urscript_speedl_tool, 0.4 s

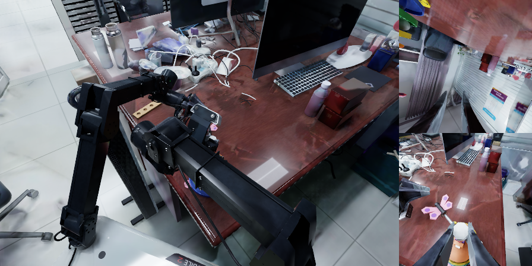R 35 442 358, 57 47 67, 78 -4 -63, 21. L 22 521 554, 92 24 -30, 24 25 94, 24. Camera 654, 0 75 66, 100 0 0

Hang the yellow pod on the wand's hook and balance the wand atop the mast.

speedl(in_tool([-0.020, -0.001, 0.010, 0.00, 0.00, 0.00]), a=5) # right
rq_move(255) # right
speedl(in_tool([0.000, 0.000, 0.000, 0.00, 0.00, 0.00]), a=5) # left
rq_move(182) # left
